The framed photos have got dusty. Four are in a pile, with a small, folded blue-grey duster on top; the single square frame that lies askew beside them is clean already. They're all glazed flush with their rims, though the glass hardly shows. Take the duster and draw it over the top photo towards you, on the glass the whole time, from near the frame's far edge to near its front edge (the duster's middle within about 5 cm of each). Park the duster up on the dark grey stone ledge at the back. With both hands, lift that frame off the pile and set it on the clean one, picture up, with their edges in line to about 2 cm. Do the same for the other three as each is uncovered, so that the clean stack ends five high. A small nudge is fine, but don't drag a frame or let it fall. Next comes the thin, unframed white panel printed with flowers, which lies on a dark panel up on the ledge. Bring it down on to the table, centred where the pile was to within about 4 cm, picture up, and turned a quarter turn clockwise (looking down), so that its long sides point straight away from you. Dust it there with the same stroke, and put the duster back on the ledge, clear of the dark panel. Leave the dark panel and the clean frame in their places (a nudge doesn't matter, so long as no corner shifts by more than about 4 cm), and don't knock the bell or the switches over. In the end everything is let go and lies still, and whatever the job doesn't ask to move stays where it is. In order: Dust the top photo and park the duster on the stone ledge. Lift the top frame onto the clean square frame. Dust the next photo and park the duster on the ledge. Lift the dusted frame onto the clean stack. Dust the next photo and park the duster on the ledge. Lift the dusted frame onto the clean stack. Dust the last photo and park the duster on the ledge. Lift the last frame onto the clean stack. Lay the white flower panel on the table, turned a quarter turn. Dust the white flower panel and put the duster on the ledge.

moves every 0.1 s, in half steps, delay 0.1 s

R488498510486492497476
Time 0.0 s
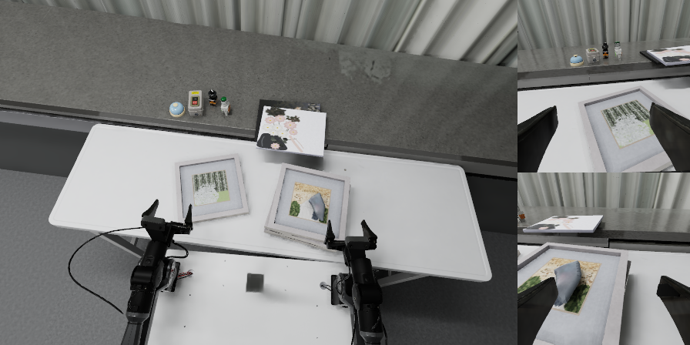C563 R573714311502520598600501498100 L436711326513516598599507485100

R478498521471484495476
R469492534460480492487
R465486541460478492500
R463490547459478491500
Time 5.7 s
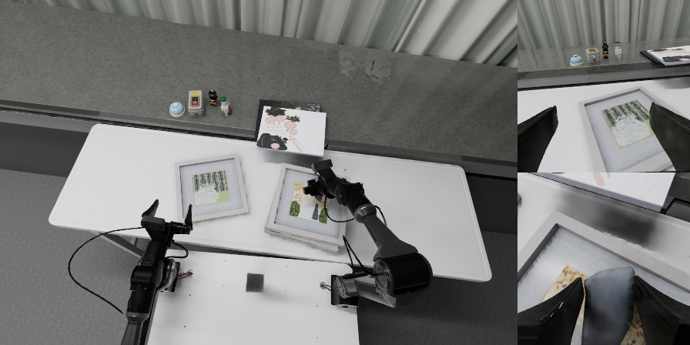C563 R554723351483579559597501526046 L436711326513516598599507485100

R498480539510506501490
R499478536510504501490
R498474530513502501490
R499474529513502501490
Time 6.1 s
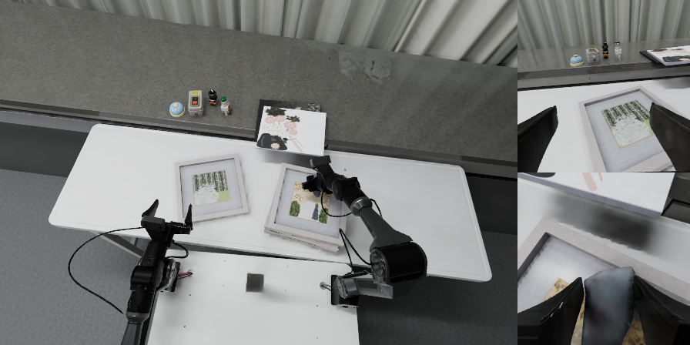C563 R554725356486579559598501522046 L436711326513516598599507485100

R499476529513502501490
R499478529510504501490
R499476524510502501490
R498472520511502502490
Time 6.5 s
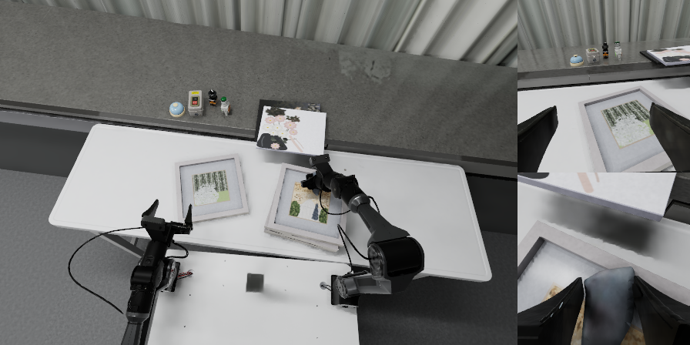C563 R554727358487579559598501521046 L436711326513516598599507485100

R498468515513500501490
R498466515513500501490
R498468515513500501490
R498468515513500501490
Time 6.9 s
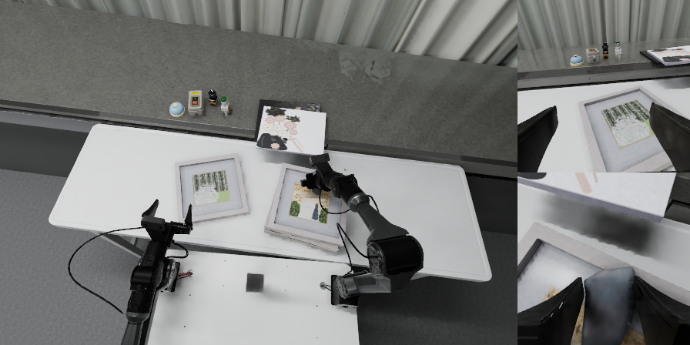C563 R554727359487579560598501520046 L436711326513516598599507485100

R499470513510500501490
R498476508507500500490
R499484503
R500494500
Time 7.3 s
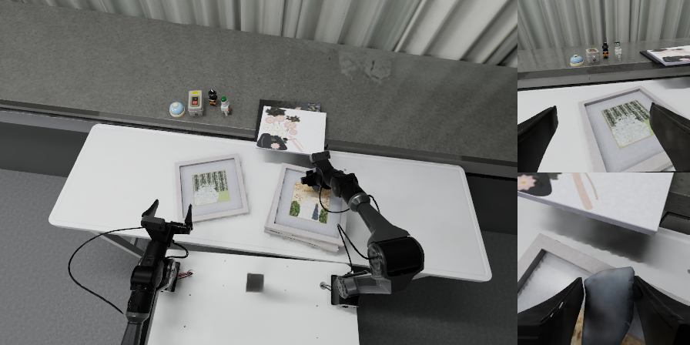C563 R554724361487577563598501520046 L436711326513516598599507485100

hold
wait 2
R500514504
R499526510
R500538514
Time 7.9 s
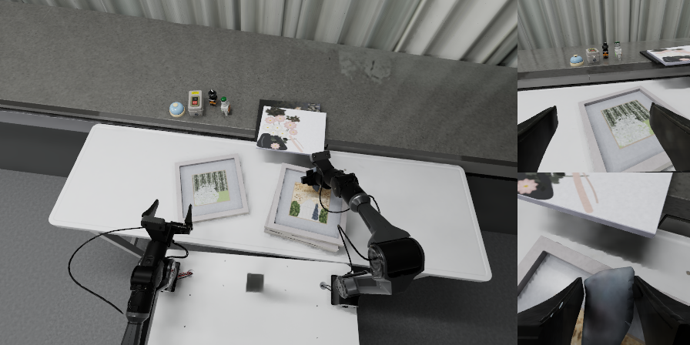C563 R554723361487576564598500520046 L436711326513516598599507485100

R501548516
R500546507
R499542498
R495532482497498499490
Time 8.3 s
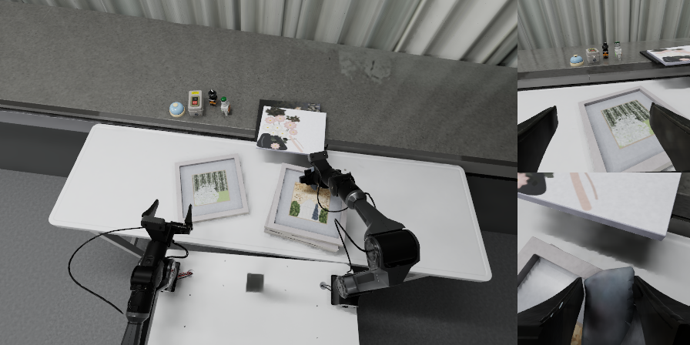C563 R553727364486575565598500521046 L436711326513516598599507485100

R494534464494496499490
R488538436492492498490
R481542410487488499490
R479542395486486497490
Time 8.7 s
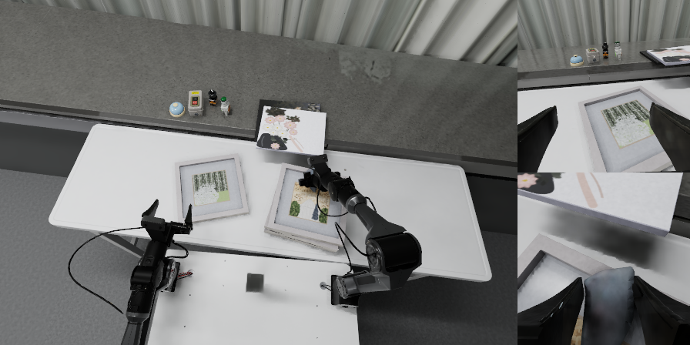C563 R552727361484573567597500522046 L436711326513516598599507485100

R485542413486488497490
R484542411485488495490
R482544405484486493490
R480546394482482495490
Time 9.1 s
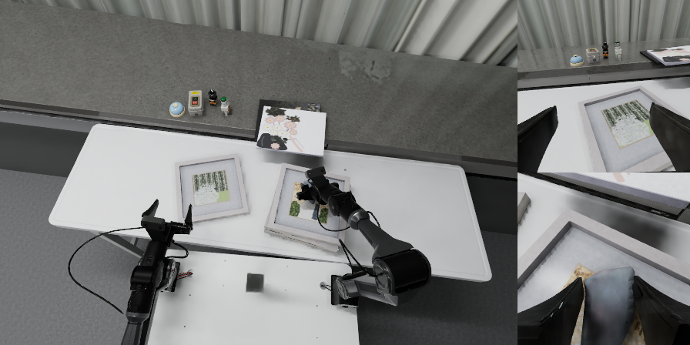C563 R548727349480572566596501529046 L436711326513516598599507485100

R488544410484486493490
R490546409483484492490
R486546403481482493490
R484548392481478493490
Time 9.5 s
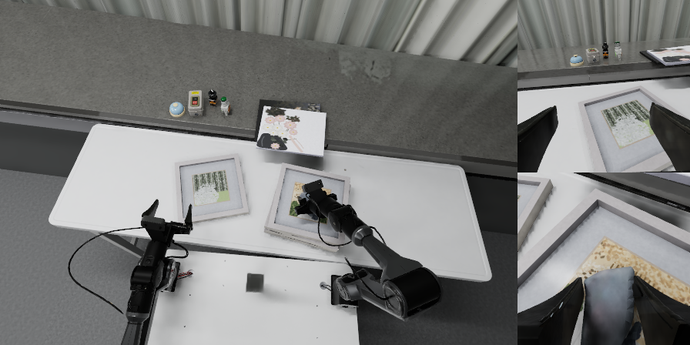C563 R544727337474572564593501537046 L436711326513516598599507485100

R484548389482474490490
R483548387482472490490
R486550391481472488490
R490546405481476488490
